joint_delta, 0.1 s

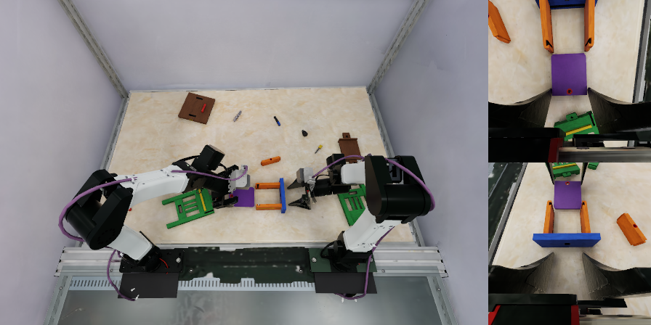R joints -1 98 33 -24 -68 -90, 218 -163 18, 1 93 -37, 100 -1 0, 60. L joints -39 91 45 -15 30 44, 217 46 38, 0 -66 -75, -100 1 -1, 77. Camera -108 -19 862, 48 3 -88, 0 -100 -3

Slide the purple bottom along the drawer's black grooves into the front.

R510513507496487498501 L500501496498501500488
